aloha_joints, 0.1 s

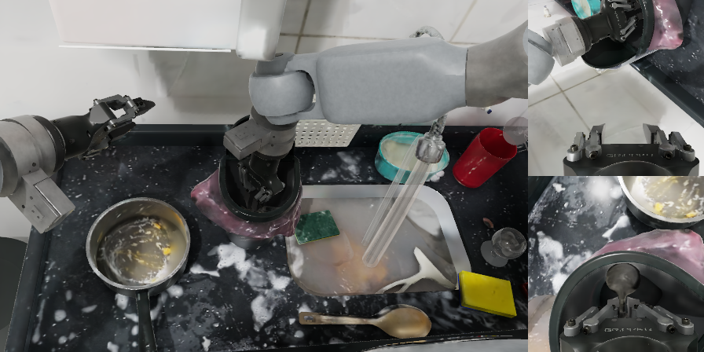R joints -148 -90 86 75 41 -22 -59, 433 71 101, -14 6 -99, 81 58 -8, 11. L joints 116 -18 -79 -125 32 -28 29, 470 261 330, 69 -53 -50, -10 61 -79, 50. Camera 22 191 853, 54 -17 -83, -9 -99 14
[2.031, -0.322, -1.380, -2.179, 0.557, -0.481, 0.500, 0.50, -2.588, -1.573, 1.502, 1.303, 0.711, -0.379, -1.036, 0.10]

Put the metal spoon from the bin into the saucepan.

[2.031, -0.322, -1.380, -2.179, 0.557, -0.481, 0.500, 0.49, -2.598, -1.522, 1.524, 1.305, 0.730, -0.313, -1.038, 0.00]
